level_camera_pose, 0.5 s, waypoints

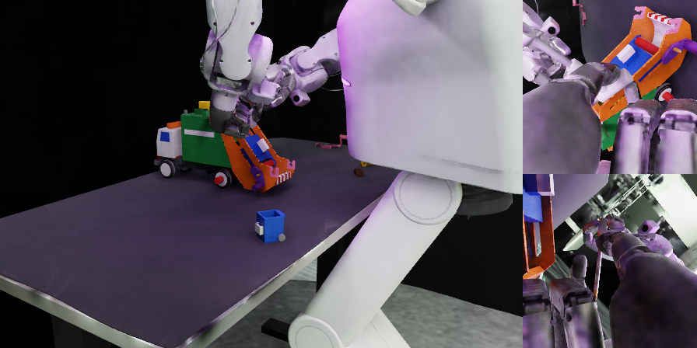R 11 137 1141, -6 53 -84, 100 -2 -8, 20, tips -38 -80 197, -34 -106 195, -18 -75 99, 1 -78 91, 19 -87 80. L -21 160 1008, 57 53 63, -73 67 10, 13, tips -40 85 193, -39 105 194, -17 75 101, 3 76 93, 21 82 84. Camera 338, 0 26 97, 100 0 0
R503534535494553416600498492020t500500500i500500500m500500500r500500500l500500500 L495540502557553563427567510013t500500500i500500500m500500500r500500500l500500500

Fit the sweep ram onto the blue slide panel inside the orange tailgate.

R502533536491546412599493486023 L496537509561545565429567520000
